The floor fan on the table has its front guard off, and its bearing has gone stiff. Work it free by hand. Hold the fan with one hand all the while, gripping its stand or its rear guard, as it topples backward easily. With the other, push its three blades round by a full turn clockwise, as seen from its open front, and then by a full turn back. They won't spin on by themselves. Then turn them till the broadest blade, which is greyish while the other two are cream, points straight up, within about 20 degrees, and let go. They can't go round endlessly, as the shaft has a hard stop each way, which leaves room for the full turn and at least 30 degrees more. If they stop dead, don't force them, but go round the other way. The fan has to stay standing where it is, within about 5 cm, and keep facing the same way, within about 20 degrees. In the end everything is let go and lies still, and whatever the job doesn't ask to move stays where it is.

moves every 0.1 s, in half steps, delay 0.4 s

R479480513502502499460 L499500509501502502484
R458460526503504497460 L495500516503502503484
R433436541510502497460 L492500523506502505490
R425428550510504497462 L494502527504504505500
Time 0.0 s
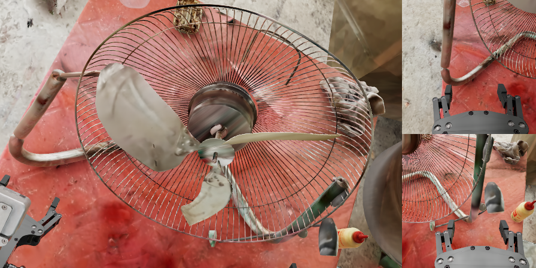C568 R603684247510556582599498488070e594680123 L489686275531556577592501462069e434680162

R422428553510504499474 L492500530504504505500e468482531
R425428556509504495491 L490498530506502506500e465480530
R424430559509504495500 L488500529506504506500
R425430563509502495500 L492500528504504505500
R423434563510502497500 L490500528504504505500
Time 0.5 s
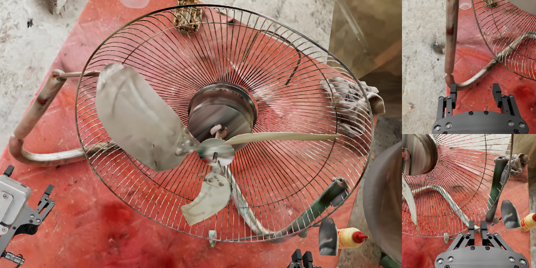C568 R589671256517552584598496483000e588681137 L488686281531554578591505459055e430678166

R428436564510504497500 L492500530506504505500
R429438568510504497500e460466588 L490500530506502506500
R429438570509504495500e470456587 L492500530504504507500
R438444565506504494500 L492500528504504505500e480482525
R441450560508504498500 L489498526504502505500
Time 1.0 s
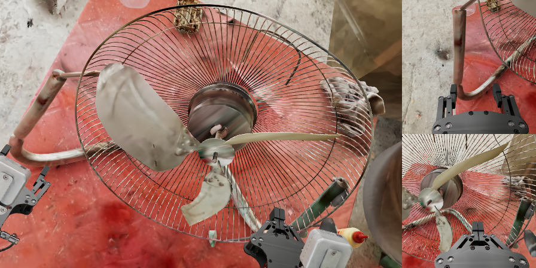C568 R572656271523545586597494477000e580677160 L486686288531552579590512457055e425675173

R458462546506502498500 L493500517
R470474532503502497500e502468539 L498498513503502503500
R486484517e511480524 L498500507
R497490505
R501498502
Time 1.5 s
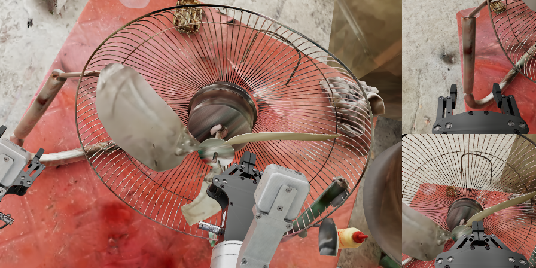C568 R557644286527539588596492473000e572669176 L484686294531551580588516455055e422672177

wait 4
R507518517 L506512521
R516534533 L510524541
R526538542 L518528551
R523532547 L521528554499502498500
R519522542e533476519 L520524546
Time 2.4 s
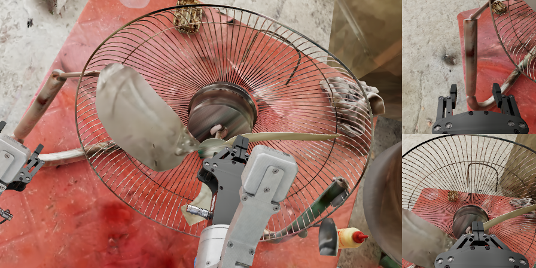C568 R555643289528538588596493473000e573665180 L484688297531551580587518455055e422671180

R517516536e531476520 L514518538
R515506527 L514512525
R508506519 L512508517
R503502510 L507502510502500499460
L505500503500500500460
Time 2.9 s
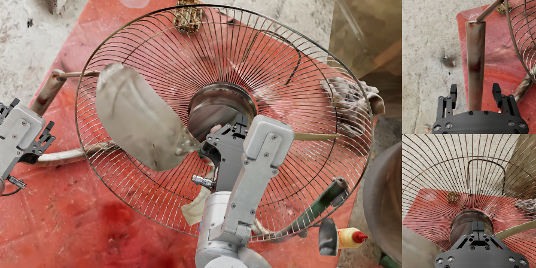C568 R560651300528538588596492472000e579662183 L488695308532551580587518454055e427671187

L504500499500500500460
L502498501499500498476
L501498502499500498478
L502498501500500500478
L502498499500500500478
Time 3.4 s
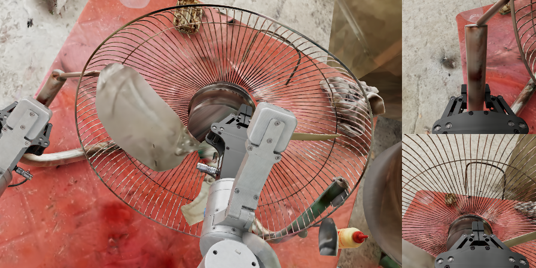C568 R561652302529539588596492472000e582660184 L489696310532551580587518454023e429671190

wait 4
R520502490
R540506479501502502500
R546514473
R538520474
R537526470
R541536464
R538554455
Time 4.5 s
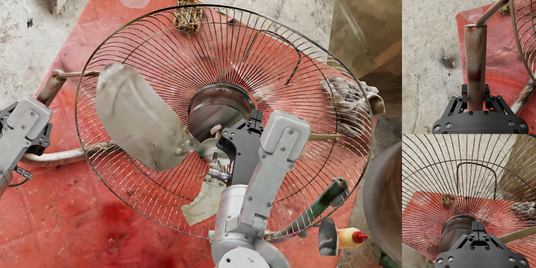C568 R567652300529538588596492471000e585662181 L489696310532551580587518454023e429671190

R534566448
R519582446
R502590445
R477592453
R460590460
